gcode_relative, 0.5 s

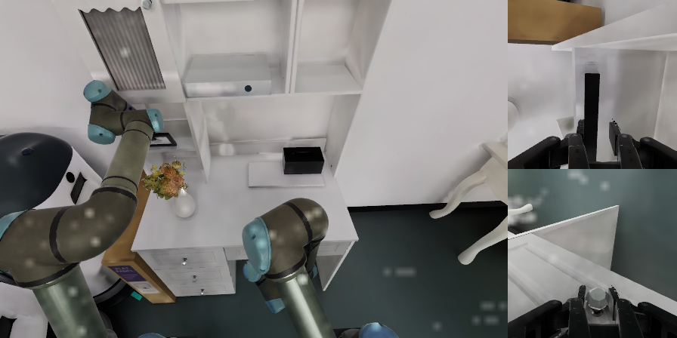R 398 -137 -101, 48 -52 -70, -1 80 -60, 31. L 769 444 354, 42 -18 -89, 90 0 43, 33. Camera -75 13 988, 69 -1 -72, -4 -100 -2

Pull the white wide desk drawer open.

T1 G91 G1 X-28.0 Y-0.9 Z1.0 A-0.1 B-0.2 C-0.1 S0.1
T2 G91 G1 X17.2 Y0.1 Z10.0 A0.1 B-9.9 C-0.1 S33.1
